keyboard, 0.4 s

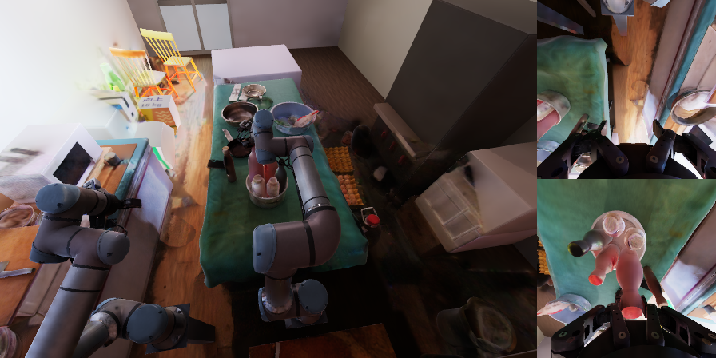R -71 743 804, -18 87 46, -93 0 -36, 42. L -546 711 427, -6 89 45, -99 1 -17, 88. Camera 1110, 0 78 62, 100 0 0

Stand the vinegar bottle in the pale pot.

R> f18 x41
